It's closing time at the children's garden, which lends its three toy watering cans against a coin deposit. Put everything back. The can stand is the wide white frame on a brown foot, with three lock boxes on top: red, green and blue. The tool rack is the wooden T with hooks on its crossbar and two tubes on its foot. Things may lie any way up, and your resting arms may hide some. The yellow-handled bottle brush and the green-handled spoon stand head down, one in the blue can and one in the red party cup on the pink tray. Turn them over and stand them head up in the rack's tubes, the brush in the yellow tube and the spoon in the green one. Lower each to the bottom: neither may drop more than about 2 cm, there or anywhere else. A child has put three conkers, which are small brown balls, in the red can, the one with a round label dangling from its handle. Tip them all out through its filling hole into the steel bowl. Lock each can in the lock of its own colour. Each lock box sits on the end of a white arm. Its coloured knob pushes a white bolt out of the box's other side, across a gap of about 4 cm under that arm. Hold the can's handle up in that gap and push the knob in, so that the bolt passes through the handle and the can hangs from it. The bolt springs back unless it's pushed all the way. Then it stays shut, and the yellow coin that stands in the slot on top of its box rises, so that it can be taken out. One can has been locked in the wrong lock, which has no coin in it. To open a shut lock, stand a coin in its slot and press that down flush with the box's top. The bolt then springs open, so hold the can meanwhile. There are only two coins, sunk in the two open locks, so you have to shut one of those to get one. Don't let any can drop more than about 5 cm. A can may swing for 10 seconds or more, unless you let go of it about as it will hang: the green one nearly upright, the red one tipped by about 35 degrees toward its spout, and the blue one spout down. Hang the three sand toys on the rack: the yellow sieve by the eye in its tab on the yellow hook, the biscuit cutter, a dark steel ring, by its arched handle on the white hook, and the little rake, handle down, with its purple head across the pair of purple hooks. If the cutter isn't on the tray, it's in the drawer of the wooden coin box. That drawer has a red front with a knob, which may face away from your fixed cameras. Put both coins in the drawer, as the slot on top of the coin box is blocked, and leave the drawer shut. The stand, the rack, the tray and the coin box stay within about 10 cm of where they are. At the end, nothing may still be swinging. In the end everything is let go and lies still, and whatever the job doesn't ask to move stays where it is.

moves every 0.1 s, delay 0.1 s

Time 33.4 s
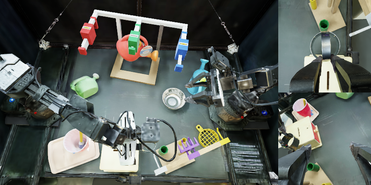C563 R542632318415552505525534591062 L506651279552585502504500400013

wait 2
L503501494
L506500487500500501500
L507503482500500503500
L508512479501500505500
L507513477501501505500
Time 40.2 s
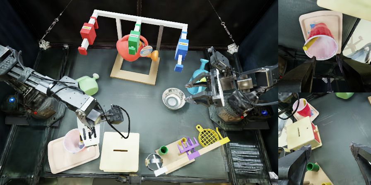C563 R542632318415552505525534591062 L454660289479597492529499404033

L490506505499497504500
L493504504500498503500
L492504504500498503500
L491505505500498503500
L491506505500498503500
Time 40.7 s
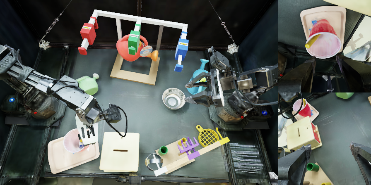C563 R542632318415552505525534591062 L451662290476597492530499405033

L493505504500498502500
L495503503
L496501502
L496501502
L497502502
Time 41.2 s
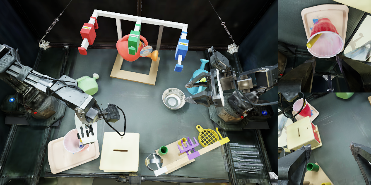C563 R542632318415552505525534591062 L449663291475596491531499405033

L498501502
L498501501
hold
hold
hold
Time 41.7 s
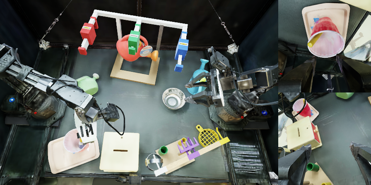C563 R542632318415552505525534591062 L449663292474596491532500405033

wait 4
L498503507495499499500
L495506513491497498500
L493510518486496497500
L491513519484496496500
L491516514485496496500
L492517509486495497500
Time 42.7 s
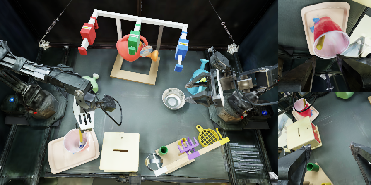C563 R542632318415552505525534591062 L446667298479594474536483408033

L494520500491497498500
L495520496495498499500
L497515494
L497512493
L497512493
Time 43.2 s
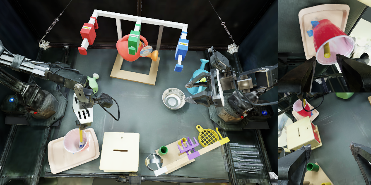C563 R542632318415552505525534591062 L444673299483592464540473413033

L498512493
L498511493
L498509494
L498510495
L498511495
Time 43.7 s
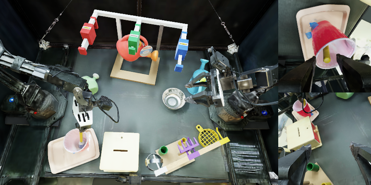C563 R542632318415552505525534591062 L443677298484592463540472413033

L498512494
L498510495
L498508496
L499506497
L499505497
